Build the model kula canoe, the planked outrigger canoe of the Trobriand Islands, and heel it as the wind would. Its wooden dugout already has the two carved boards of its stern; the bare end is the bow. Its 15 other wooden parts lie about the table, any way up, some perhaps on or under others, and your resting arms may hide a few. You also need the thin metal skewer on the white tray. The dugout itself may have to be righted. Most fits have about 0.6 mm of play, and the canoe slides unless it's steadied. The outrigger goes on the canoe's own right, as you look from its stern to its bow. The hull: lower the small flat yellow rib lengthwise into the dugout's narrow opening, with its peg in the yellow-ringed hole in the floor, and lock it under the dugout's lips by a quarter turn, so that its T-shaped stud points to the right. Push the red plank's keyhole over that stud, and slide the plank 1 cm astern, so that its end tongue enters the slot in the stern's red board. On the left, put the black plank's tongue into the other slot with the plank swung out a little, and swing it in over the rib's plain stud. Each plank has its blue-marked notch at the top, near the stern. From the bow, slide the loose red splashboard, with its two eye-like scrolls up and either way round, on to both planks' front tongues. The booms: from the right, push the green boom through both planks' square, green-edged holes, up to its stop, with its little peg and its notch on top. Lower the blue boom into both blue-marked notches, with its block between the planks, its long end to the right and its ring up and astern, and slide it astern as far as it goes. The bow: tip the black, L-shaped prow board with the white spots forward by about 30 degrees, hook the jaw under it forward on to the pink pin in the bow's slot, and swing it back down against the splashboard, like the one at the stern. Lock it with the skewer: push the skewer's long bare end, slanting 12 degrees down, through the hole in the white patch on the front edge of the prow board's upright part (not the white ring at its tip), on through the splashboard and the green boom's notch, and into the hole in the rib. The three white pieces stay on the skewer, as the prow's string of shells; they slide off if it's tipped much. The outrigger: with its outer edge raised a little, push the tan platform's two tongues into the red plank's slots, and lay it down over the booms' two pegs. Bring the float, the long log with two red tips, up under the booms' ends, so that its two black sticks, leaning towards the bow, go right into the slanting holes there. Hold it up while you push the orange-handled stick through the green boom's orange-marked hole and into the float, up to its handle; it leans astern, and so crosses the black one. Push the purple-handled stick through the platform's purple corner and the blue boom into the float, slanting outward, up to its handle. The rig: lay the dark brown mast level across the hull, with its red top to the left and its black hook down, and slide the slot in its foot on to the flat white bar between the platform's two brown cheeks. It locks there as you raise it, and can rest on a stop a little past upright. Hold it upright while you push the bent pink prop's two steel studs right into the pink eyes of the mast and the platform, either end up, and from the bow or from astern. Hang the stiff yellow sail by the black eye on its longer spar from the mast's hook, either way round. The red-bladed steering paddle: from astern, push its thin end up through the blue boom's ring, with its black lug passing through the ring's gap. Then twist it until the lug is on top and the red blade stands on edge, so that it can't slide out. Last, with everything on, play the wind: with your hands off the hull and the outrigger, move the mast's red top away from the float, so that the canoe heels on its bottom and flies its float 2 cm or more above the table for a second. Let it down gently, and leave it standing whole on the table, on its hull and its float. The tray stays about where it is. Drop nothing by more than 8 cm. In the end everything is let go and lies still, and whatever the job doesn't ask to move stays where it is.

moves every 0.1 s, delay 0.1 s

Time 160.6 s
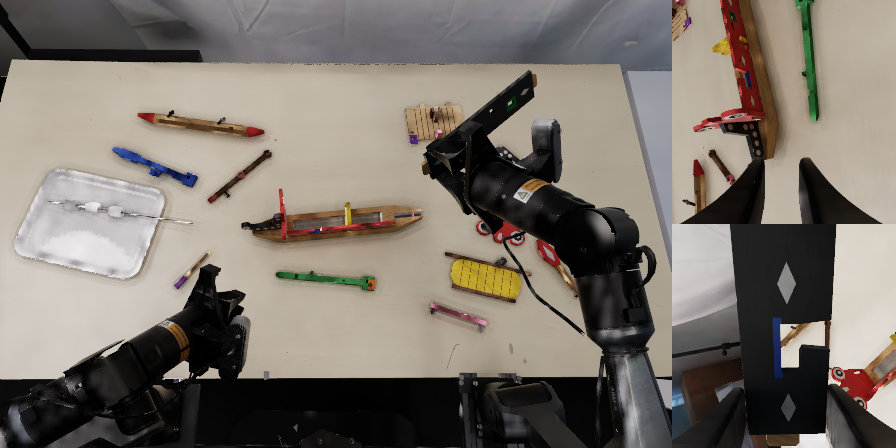C569 R538643322448558563538582457042 L473684286542577548477560424016

R471504501488498513490 L503500506509511512500
R467508501485498514490 L505500506510513514500
R461513500481498515490 L506500506511515515500
R458517499479497514490 L506500506511514515500
R458520498477498513490 L506499506511514514500
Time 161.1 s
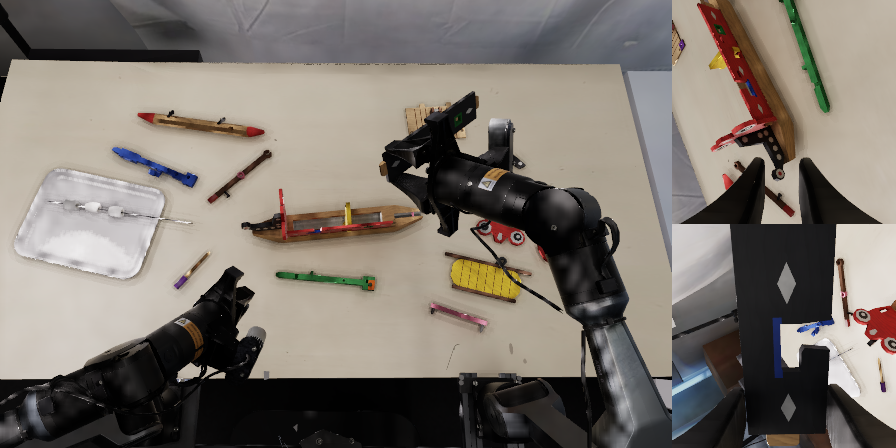C569 R523644321435556550524579443042 L476685286538578550455562436016

R459521497477498512490 L506499505511514514500
R460522495476498511490 L507499505511514513500
R460523494476498510490 L507499505511513513500
R473517496483499507490 L504499505508509510500
R473517494483500506490 L505499505509509510500
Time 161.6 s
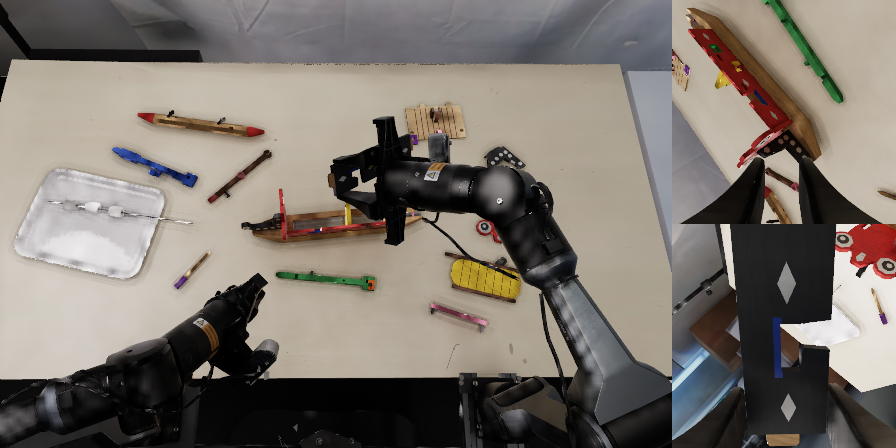C569 R507651319424558530516561422042 L479685287534578552435560453016

R470518492481500507490 L506500505510511511500
R476515494484500505490 L504500505508509509500
R474517493483500505490 L505501505509509509500
R471519491480500505490 L508502505510511510500
R476516493484500504490 L506501505508509508500
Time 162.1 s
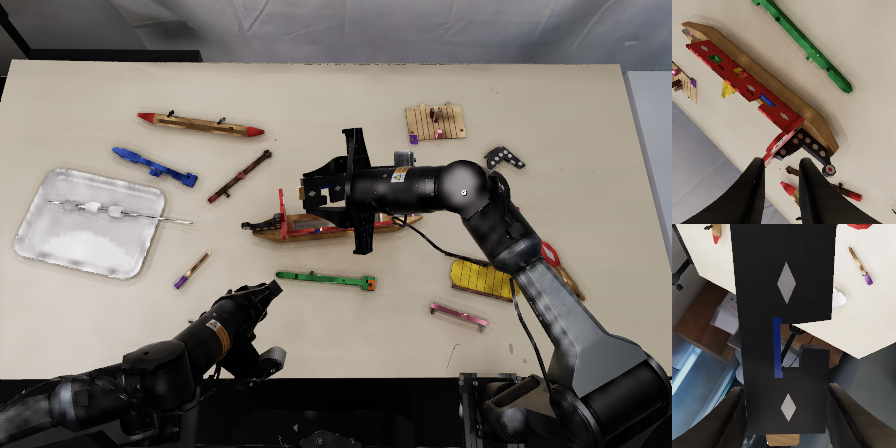C569 R496657316420557517512545411042 L482686287532577555424556466016

R474518490482500503490 L507504505509509509500
R471520488480500503490 L509507505510510509500
R477516490483501503490 L508506504508509507500
R476519487481501502490 L506510503506506505500
R473520485479501502490 L505516502505505504500
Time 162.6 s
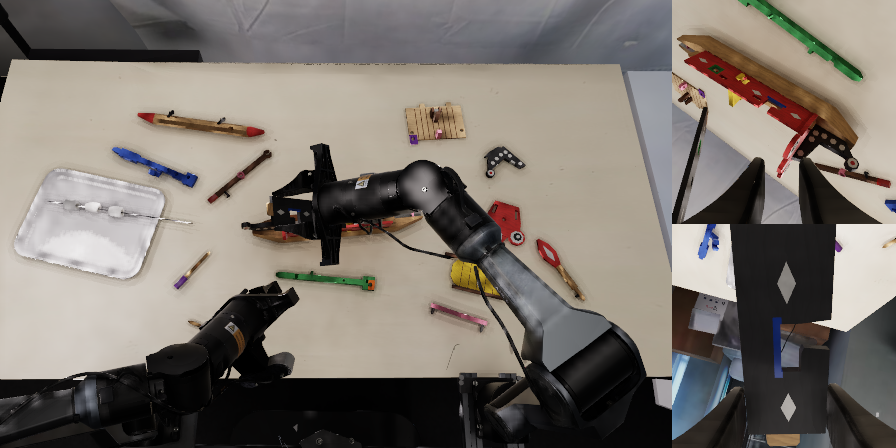C569 R485663311417555504511524404042 L485689288529575559415549479016

R478518488483501501490 L503513502504504503500
R478518487483501501490 L502515502503503502500
R479517487483501501490 L501515501502503502500
R481516488484501500490 L500515501502503501500
R484515489486501500490 L500515500501503501500
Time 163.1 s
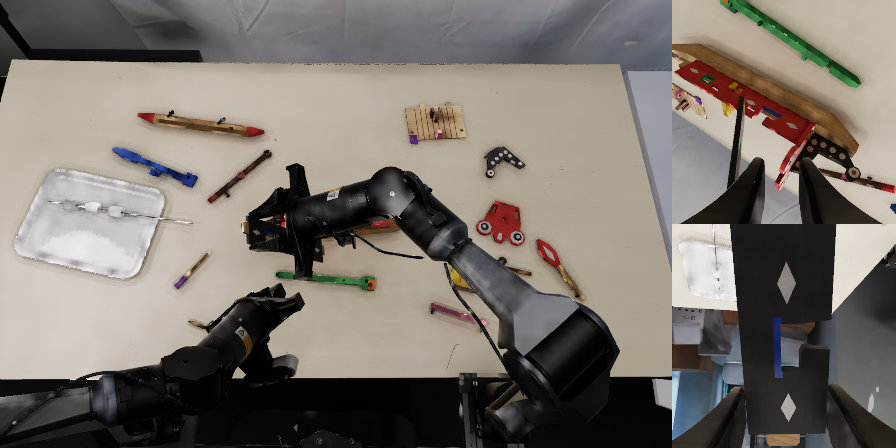C569 R476669306416554492511503401042 L486694289528574560414547482016

R486513491488501500490 L500515500
R488512493489501500490 L499514500
R492509496492501500490 L499510500
R493508496493501499490 L499509500
R494507496493501499490 L499509499501502501500
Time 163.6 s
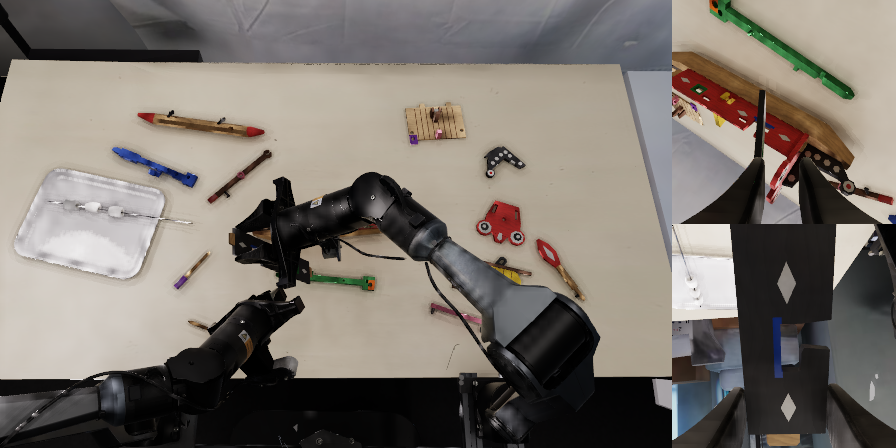C569 R471672303416552487511492401042 L486698289529575560414548483016

R493508495492501499490 L499510499501503501500
R494509495492501499490 L499510499501503502500
R494509494492501499490 L499510499501503502500
R494509494493501499490 L499509499501503502500
R496507496494501499490 L499507499
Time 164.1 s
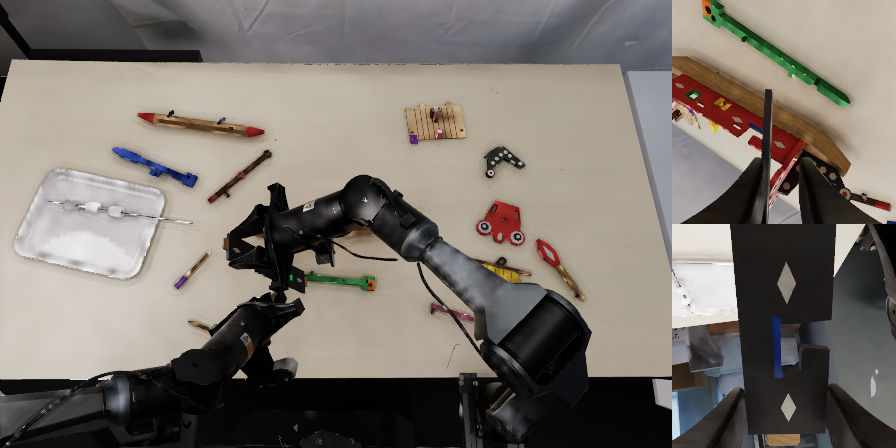C569 R468674301416551484510486402042 L486701288529575560414547483016

R498506498496501499490 L499505499
R499505500496501499490 L499504499
R500505500497501499490 L499504499
R500505500497501499490 L499503500
R500505500497501499490 L499503500
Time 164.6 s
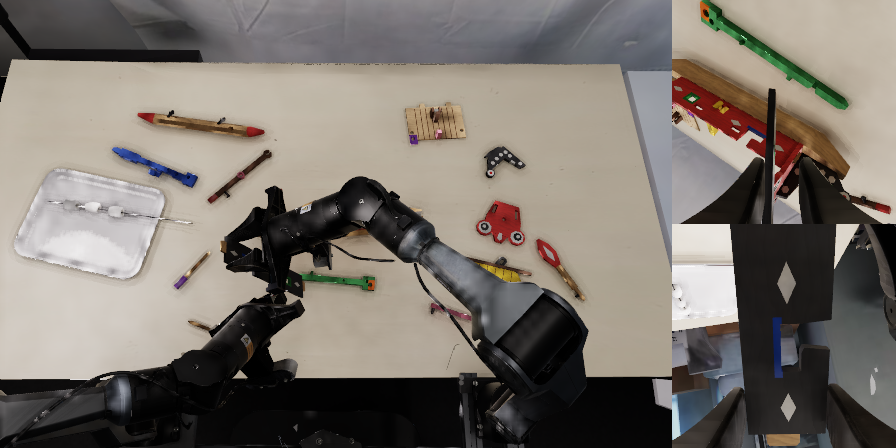C569 R468674300416551483510484402042 L486702288529575560413547483016

R500504500 L499503500
R500503500 L499502500
hold
hold
hold
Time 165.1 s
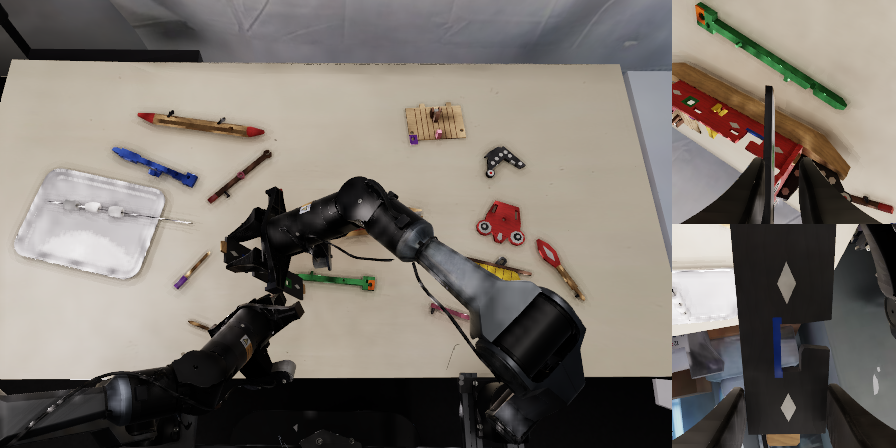C569 R467675300416552483509481402042 L485703288530575560413546485016

hold
L505503506500499499500
L509507510500499498500
L511507512499499497500
L508505509499499497500
L506504508
L505504507
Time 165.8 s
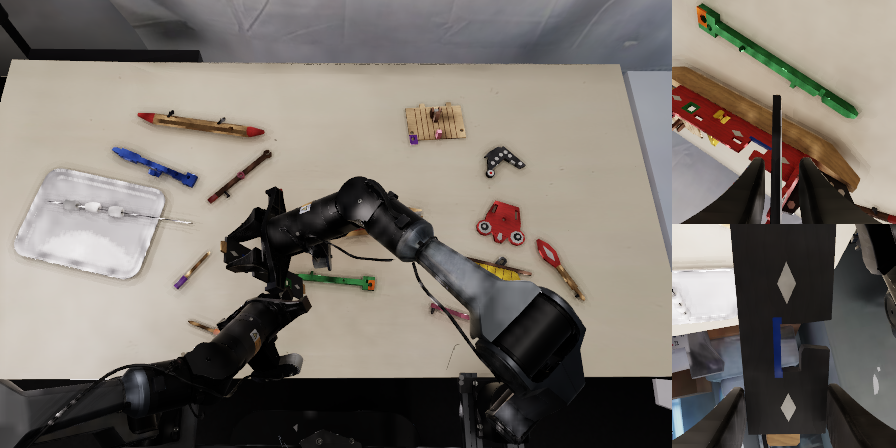C569 R467675300416552483509481402042 L488706291531575559413547486016

L504505508
L504505507
L502503506
L502503506
L501504506
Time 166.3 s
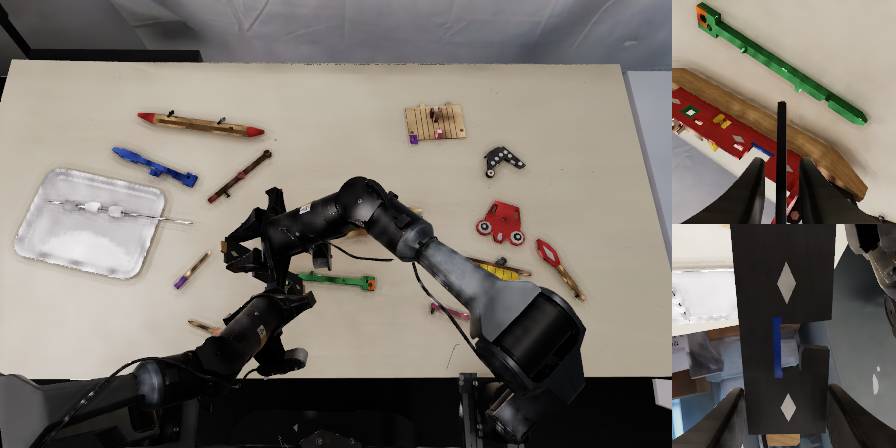C569 R467675300416552482509481402042 L490708293531574559413548486016

L501503505
L500501503
hold
L499500502
L499500502
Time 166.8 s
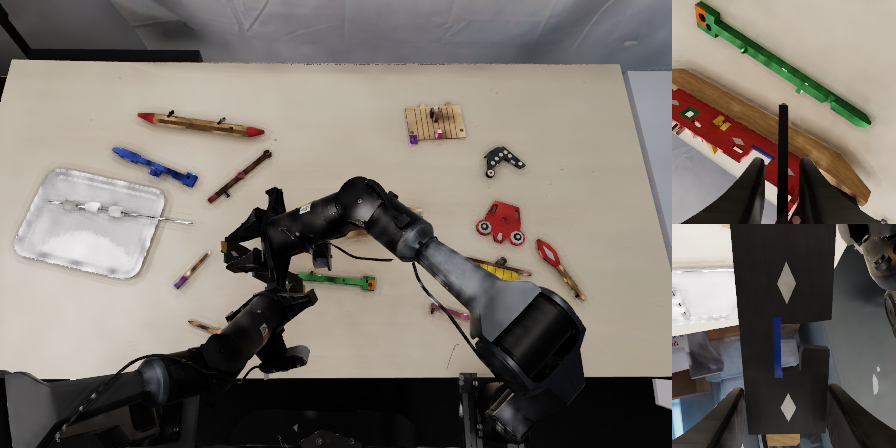C569 R467675300416552482509481402042 L491709294532574559413548486016

L499500502
L499499501500498499484
L499499501500499500484
hold
hold
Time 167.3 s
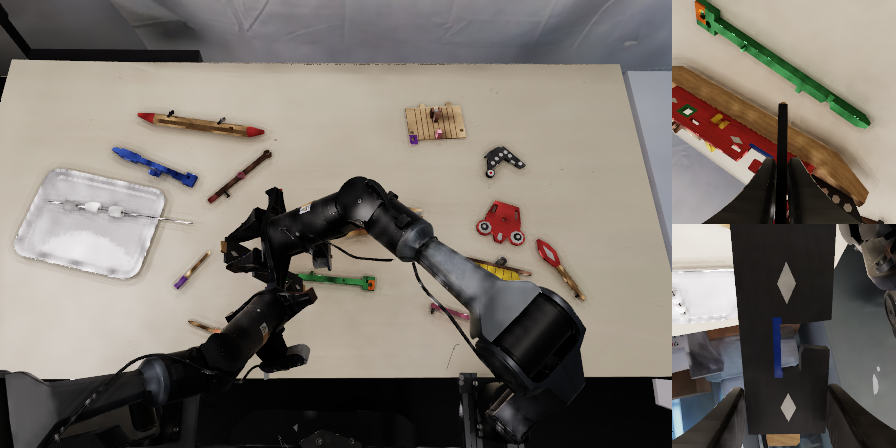C569 R467675300416552482509481402042 L490709294531574559414549485005

hold
hold
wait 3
R500500500500500500514
R500500500500500500512
R500500499500500500509
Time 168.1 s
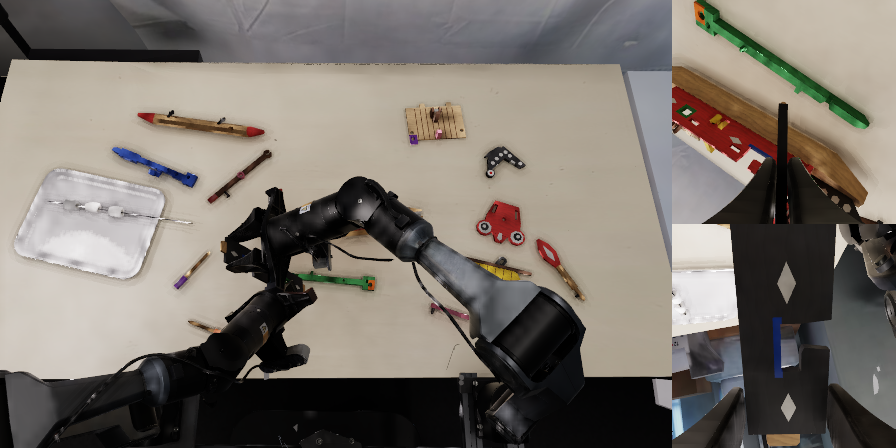C569 R467675300416552482509481402048 L490709294531575559414548485004

hold
hold
hold
R513493502
R526486505
R528483506
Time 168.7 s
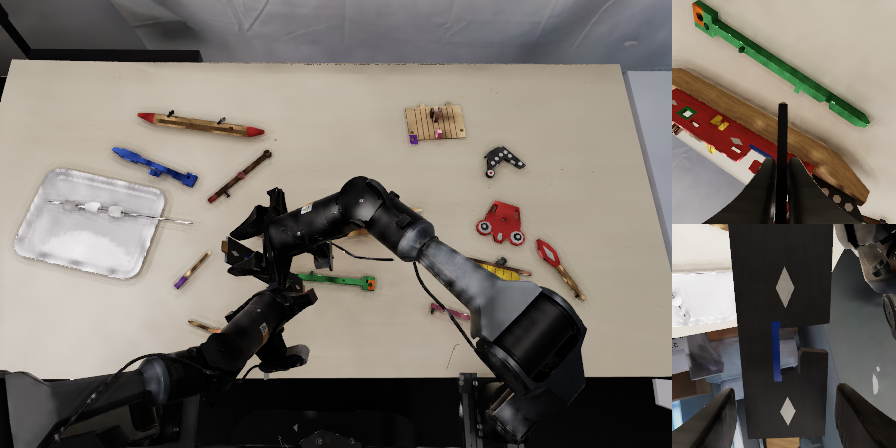C569 R469675300416551482509480402053 L490709294531575559413548486004

R525485506502500499500
R522489505503499498500
R521492505503499498500
R522492506503500498500
R521493507504501497500
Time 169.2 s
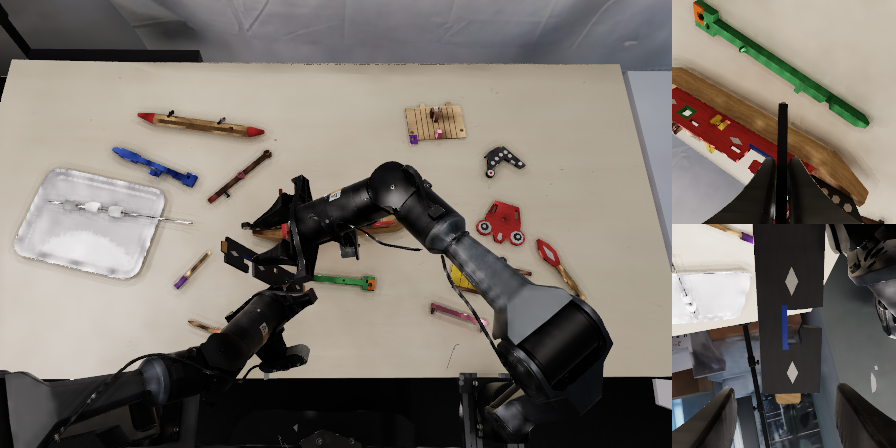C569 R478670303417552482509481402053 L490709294531575559414548485005

R521494509504502497500
R521496511504503496500
R521498513504503496500
R522499515504505495500
R523498516505506495500
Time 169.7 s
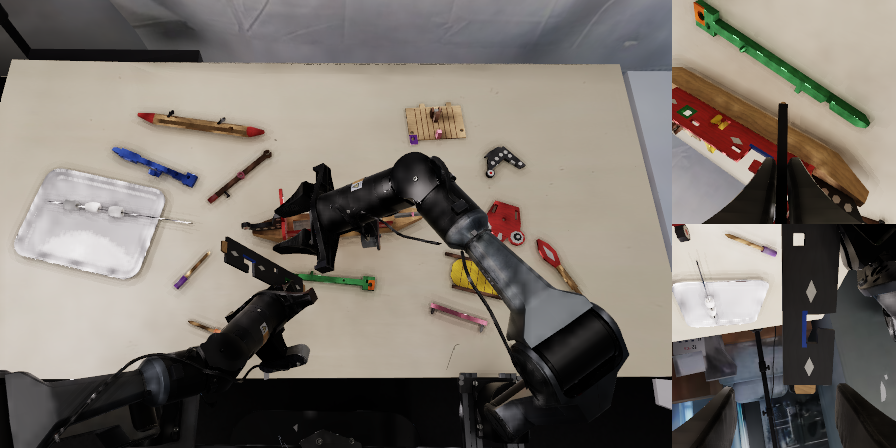C569 R486669307418556487505485401053 L490709294531575559414548485005

R528498520506508494500
R533499525506509493500
R537500528507511492500 L505496507498495498496
R538500529507512492500 L509492515496490497496
R539499529508513492500 L511490520495487497496
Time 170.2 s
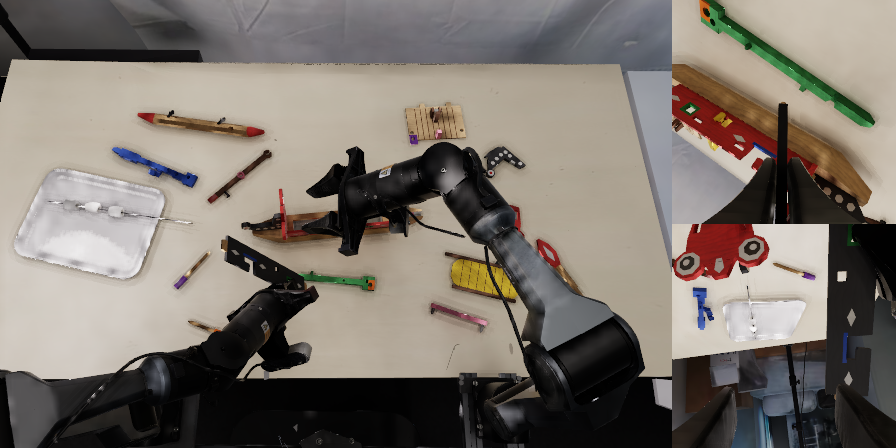C569 R498669316423564499493490401053 L492707295531574559415550482005

R540499528507513491500 L509492521494487498496
R541499528508513491500 L507494521494487498496
R542499528508513491500 L507495521493487498496
R531498522507510494500 L504498515495491500496
R532501521507509493500 L505498515495492500496
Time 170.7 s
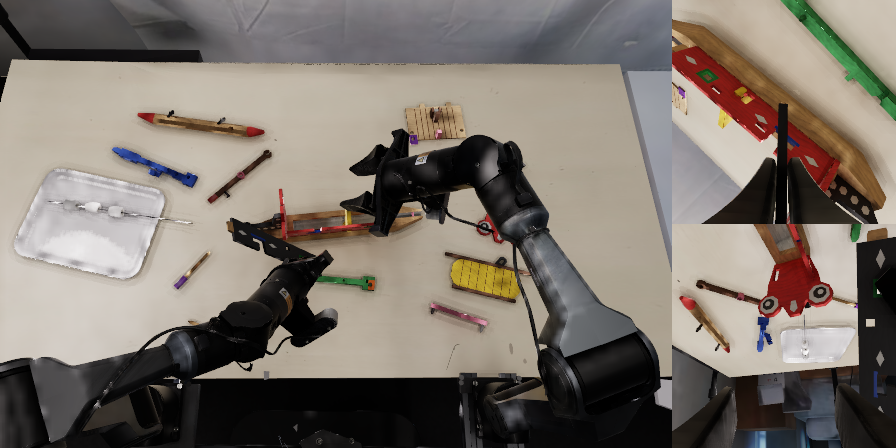C569 R513670325432571515478499403053 L498703304526577558425554462005

R535503521507509491500 L506497516493491499496
R541505524507510490500 L509495520492490497496
R532503519506508492500 L506498514494492498496
R531509518505505491500 L507499514493493498496
R532516518505502489500 L509498516492492497496
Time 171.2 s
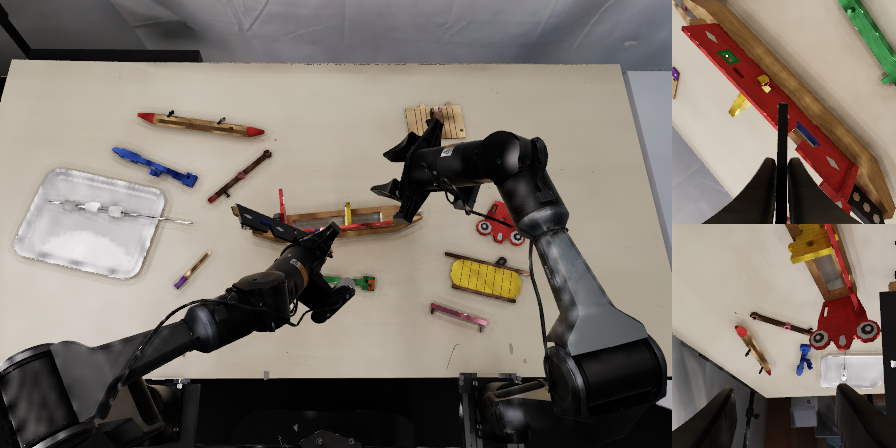C569 R525672332441577525468507405053 L502700311523581554434554448005

R536522520505501486500 L512496519491492495496
R528520517504501489500 L509498513493494497496
R524526515502498488500 L509498512492495496496
R523531514501495487500 L511498514491494495496
R525537514500493486500 L514497518490493494496
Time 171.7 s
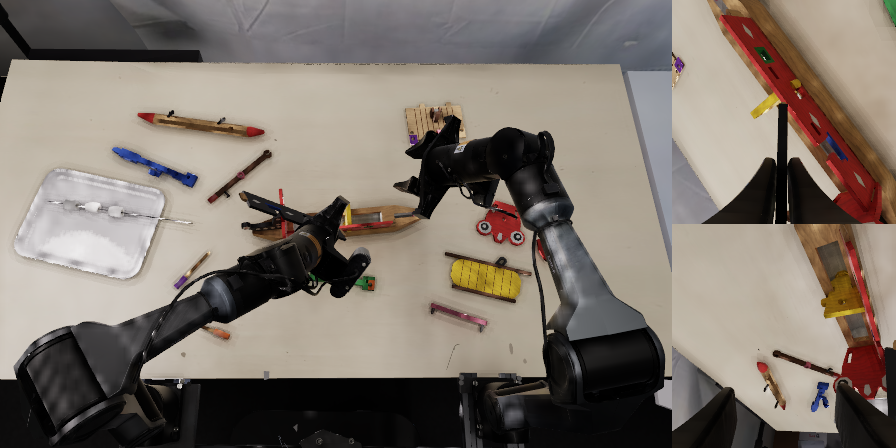C569 R535680337452584526470513406053 L507697318525584548444553436005

R520529512501494489500 L510499513493495496496
R518531509500493489500 L509502512492495496496
R517535506498491489500 L510504514491494495496
R518540505497489488500 L512504517489493494496
R515544502495488489500 L513505517488492493496
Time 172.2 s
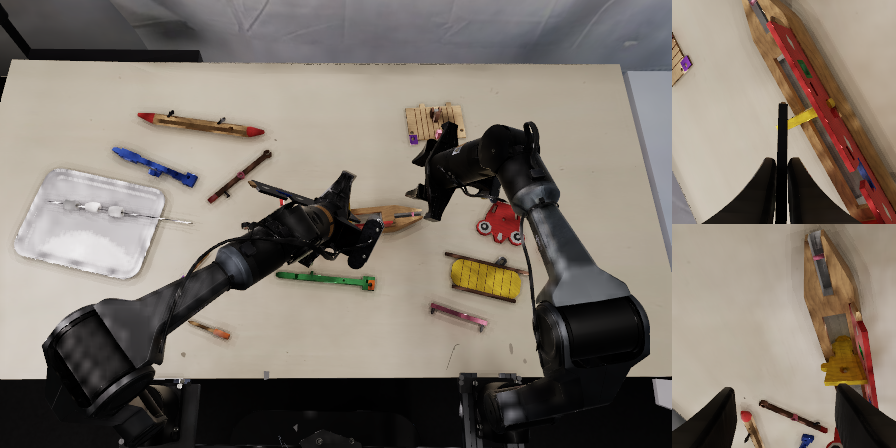C569 R541694339462591518482512402053 L513696326529587540457549425005

R511545498494487490500 L512507517488492493496
R508541497494488491500 L510509515488493493496
R506540494493487492500 L512511517487492492496
R503540492493486493500 L513513520485490491496
R502538490492486493500 L515514522483489489496
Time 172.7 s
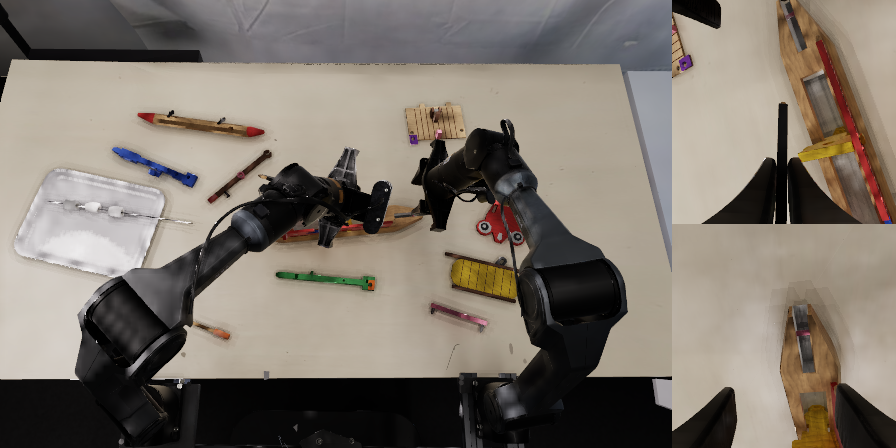C569 R545711337470595502498502400053 L519698334535589530473540412005

R502536489493486494500 L515514523482489488496
R502524492495490496500 L515513523482490487496
R502512496498493497500 L515512523483491486496
R502504498500496498500 L515512520483493485496
R502502499500497498500 L515512517483493485496
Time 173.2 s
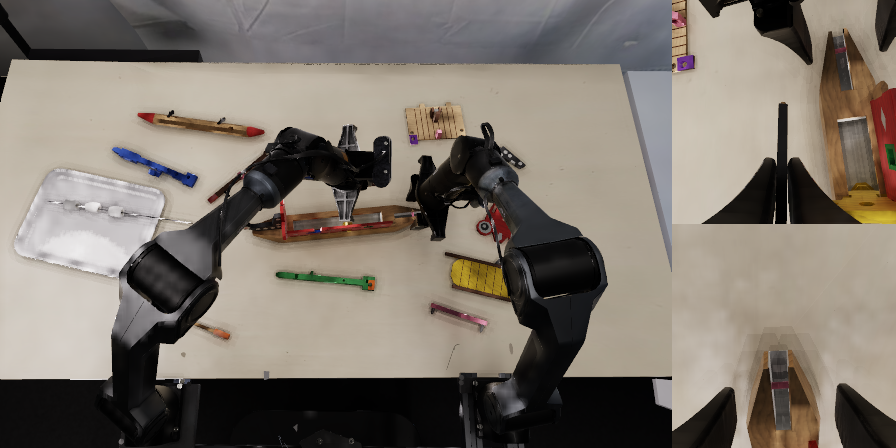C569 R545721334474596492509494401053 L525704346547587516496521402005

R502502499500497498500 L515514509482494484496
R502502499 L514516502482495484496
L512516495484496486496
L510514491487497489496
L507512489490498492496
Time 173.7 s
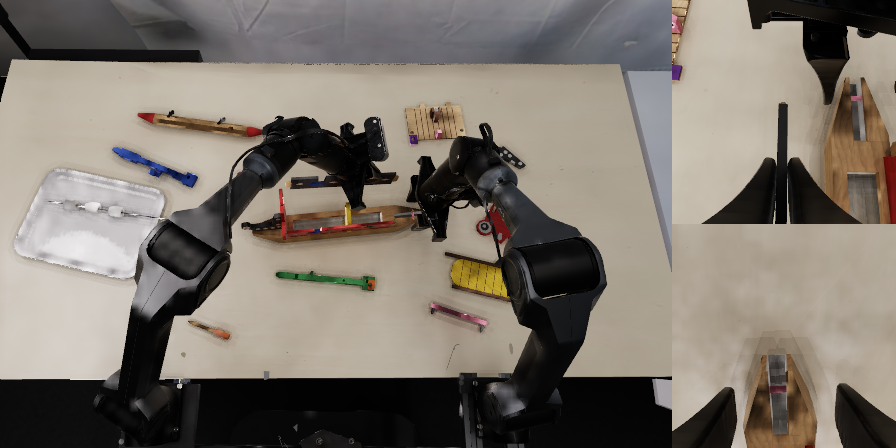C569 R545721333476597491512494401053 L530710350564577503509497400005

L505512490492498494496
L503511492493497495496
L502511495494497495496
L501510496494496495496
L501511496494496496496
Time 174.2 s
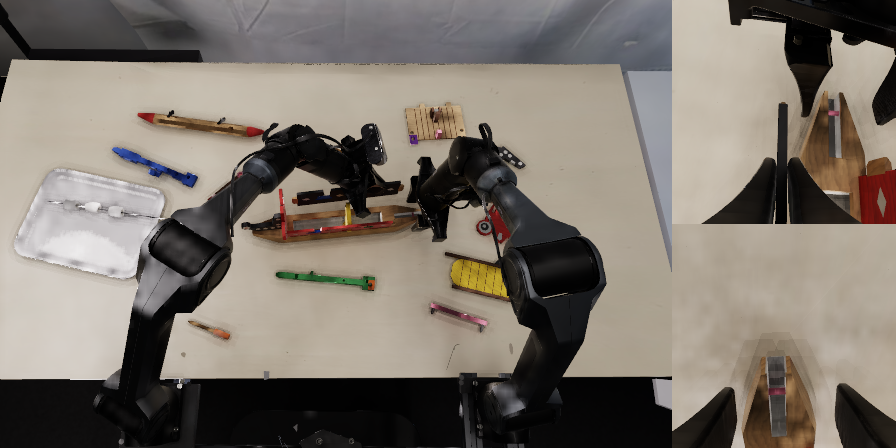C569 R545722333476597491512494401053 L532713346570571498512485402005

L500509496495497496496
L500507497497498498496
L499505499
L499504499
L499504499
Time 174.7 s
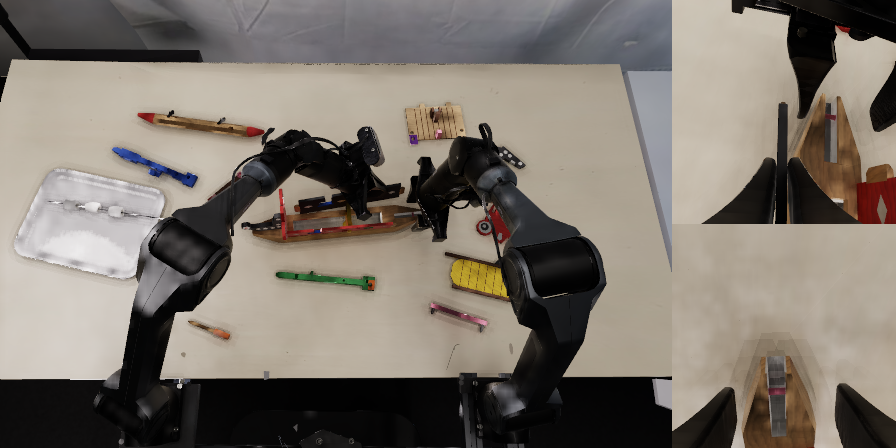C569 R545722333476597491512494401053 L533715346573569497515480403005

L499504499
L499503499
L499502499
hold
hold
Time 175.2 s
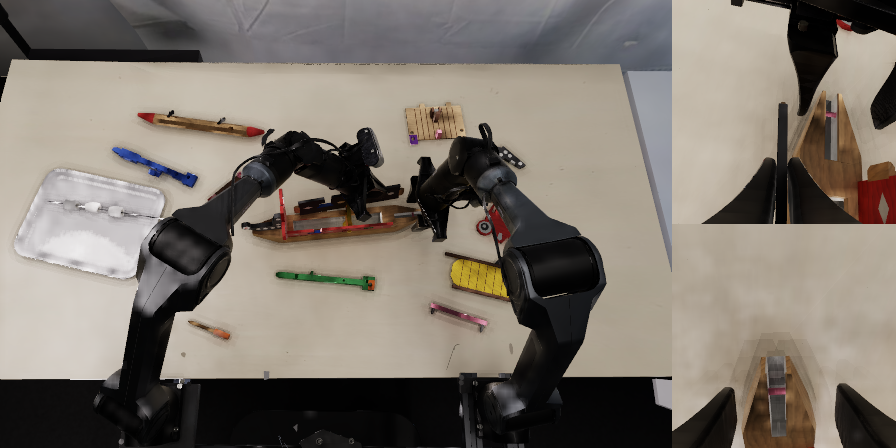C569 R545722333476597491512494401053 L533716345573569497515480403005

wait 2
R496503502502500501500 L497501500
R494506504503500502500 L495502500
R493508505504501502500 L495501500
R494510504503501502500 L495500500501500499496
R495510503 L495498501
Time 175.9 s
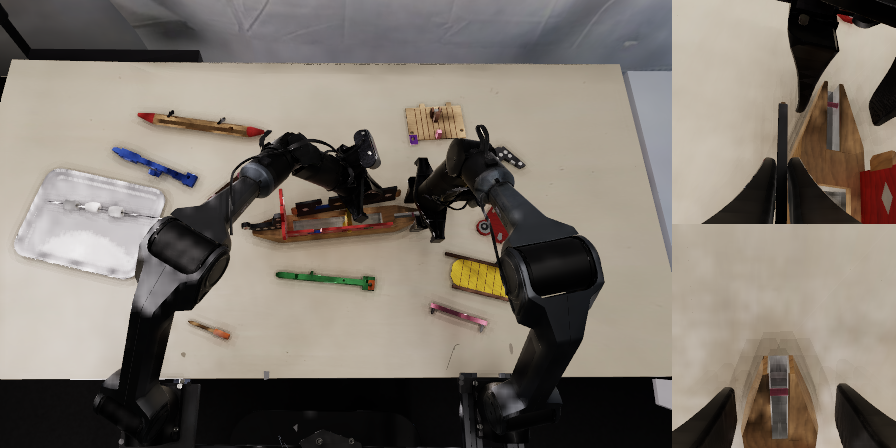C569 R544723334476597492513495401053 L531717345573569497515479403005

R496510501 L494498501
R497508501 L495499501
R498507501 L496499501
R498506501 L497499500
R498505501 L498499500
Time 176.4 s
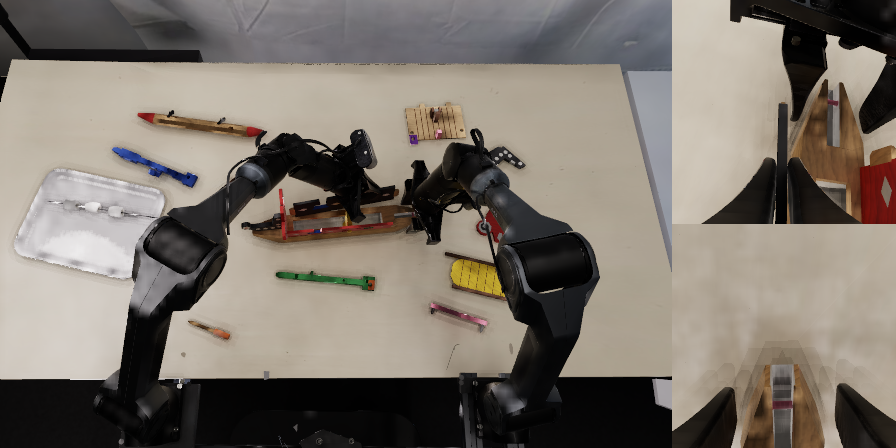C569 R543726334475597493514496401053 L530717345574568497515479403005

R498504501
R499502501
R499502501
hold
hold
R499501500501501500460
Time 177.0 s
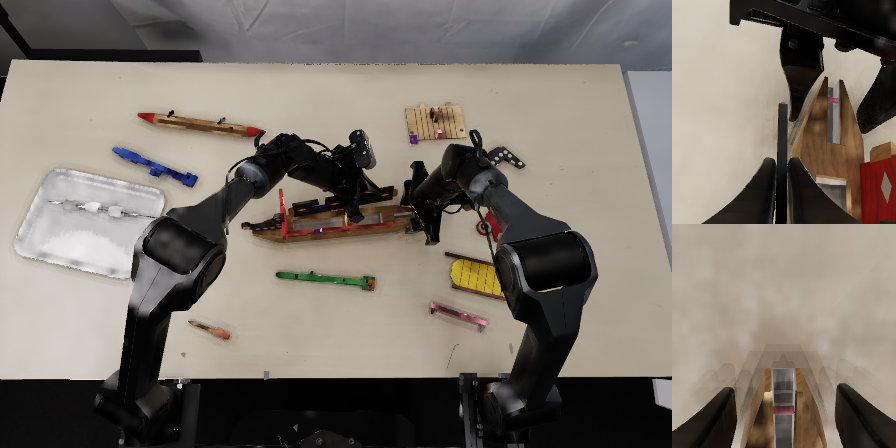C569 R543727334475597493513496401053 L530717345573568497515479403005

R500501500501501500460
R500500500500501500462
R500500500500501500466
R500500500500501500466
R500500500500501500466
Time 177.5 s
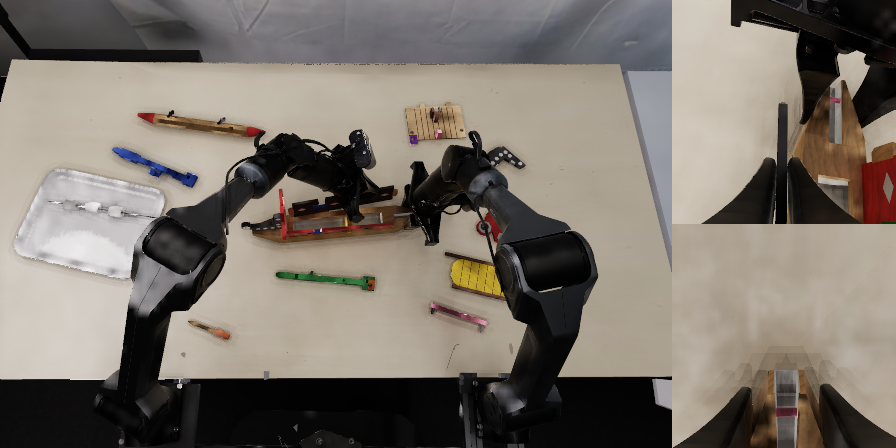C569 R543727334475597494513497401035 L530717345573568497515480403005

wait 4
L499500500499500499496
L497500499
L496500499
L496500499
L497500499
L497500499
L497499499
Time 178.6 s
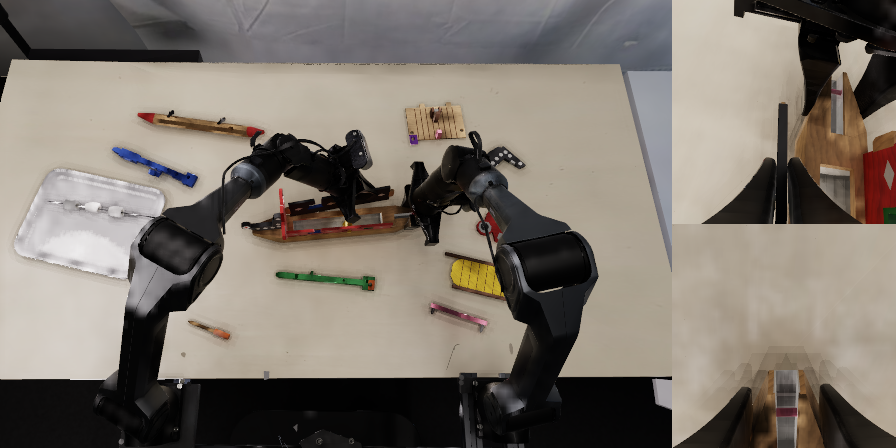C569 R543727334475597494513497401035 L528717345573568498515481403005

L497499499
L497499499
L497500499
L497499499
L496500499
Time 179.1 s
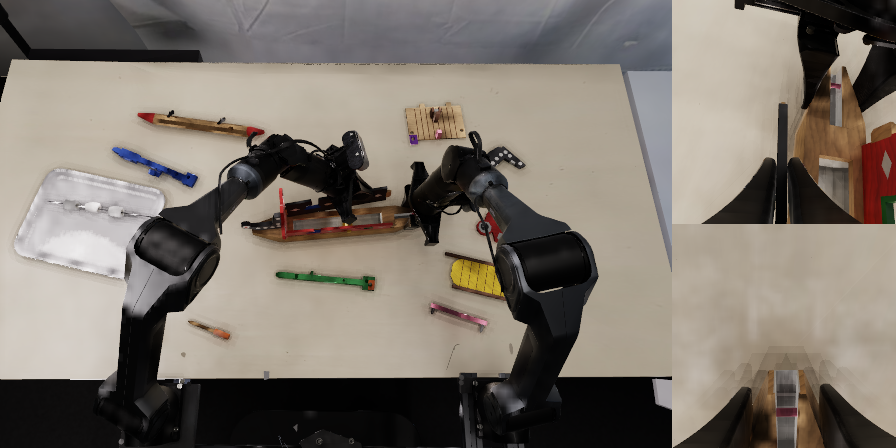C569 R543727334475597494512497401035 L526717345573568498515481403005

L498500500
hold
hold
hold
hold
hold
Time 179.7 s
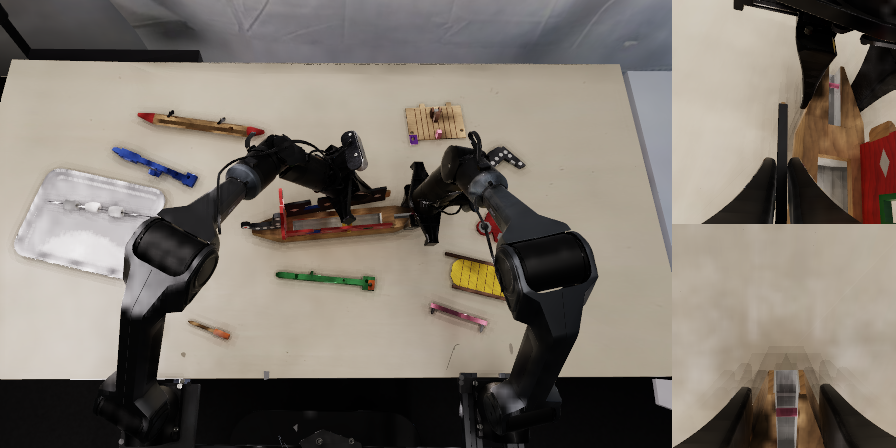C569 R543727334475597494512497401035 L526716345573568498515481403005

hold
hold
L499501499
L499501499
L499501499
L499501499
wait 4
L500501497500502500496
L501501496500503500496
L501501494500504500496
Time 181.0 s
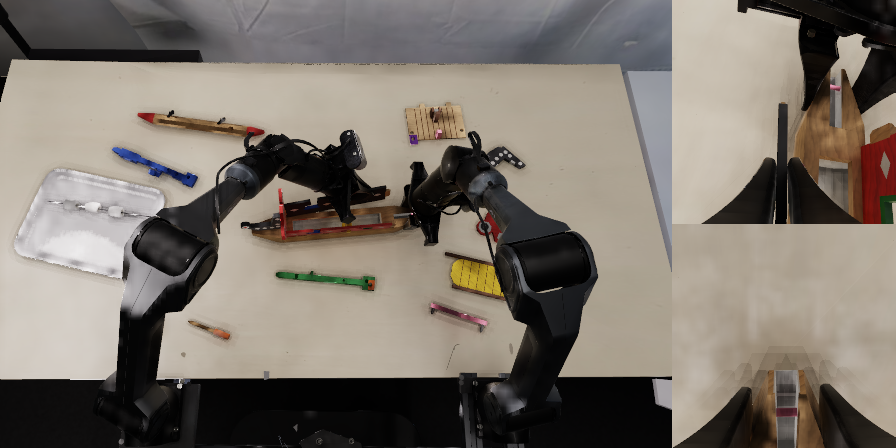C569 R543727334475597494512497401035 L526716345574567498515480403005

L501501494500504500496
L502501493500505501496
L502501493500505501496
L502502493500505501496
L502502493500505501496
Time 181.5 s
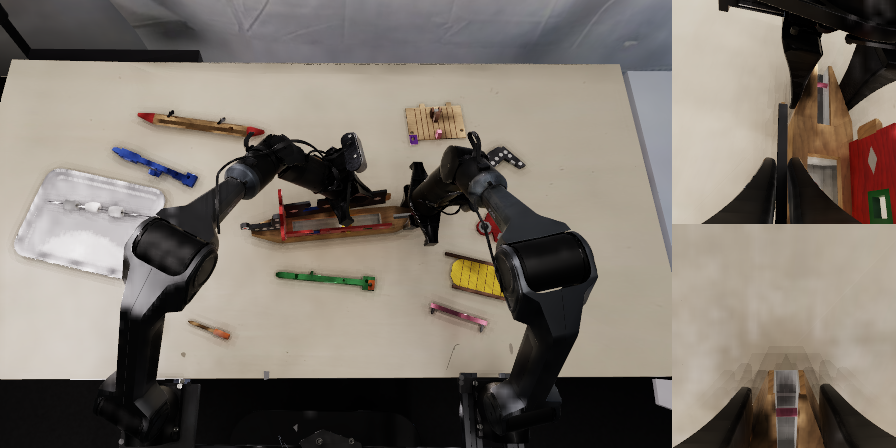C569 R542727334475597494513497401035 L526716343574567494511479403005

L502502493500506501496
L503502493500506501496
L503502494500505501496
L502501495501504501496
L502501495501504500496
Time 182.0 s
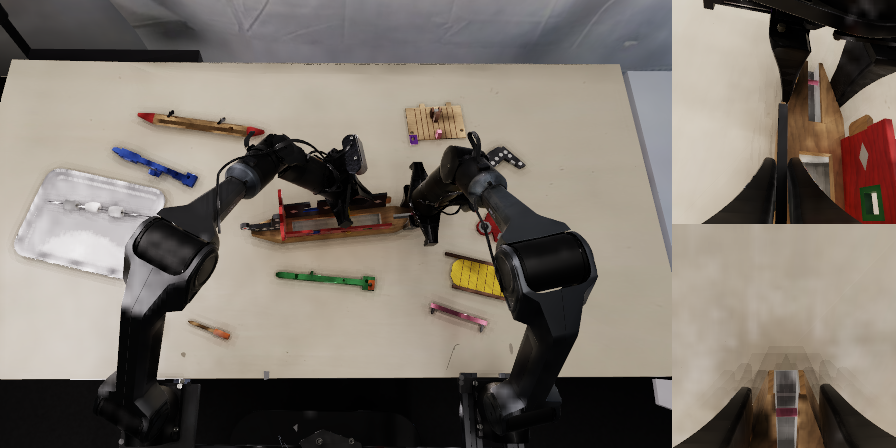C569 R542727334475597494513497401035 L526716342574567492508479403005

L502501495501504500496
L502501495500504501496
L502501495500504501496
L502501496500503500496
L502501497
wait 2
